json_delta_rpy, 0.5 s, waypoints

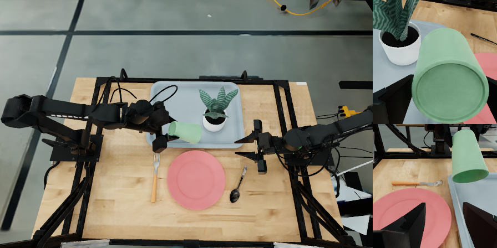R -37 -161 201, 3 95 -31, 100 -2 1, 35. L 32 68 194, 7 -82 -57, -99 -14 8, 62. Camera -266 24 925, 40 0 -91, 2 -100 0

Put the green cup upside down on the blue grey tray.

{"right": {"position": {"x": 25.4, "y": -39.8, "z": -14.7}, "rotation": {"roll": -11.3, "pitch": 1.1, "yaw": 4.1}, "grip": 0.48}, "left": {"position": {"x": 92.2, "y": 17.4, "z": -45.5}, "rotation": {"roll": 46.1, "pitch": 4.3, "yaw": 11.2}, "grip": 0.26}}
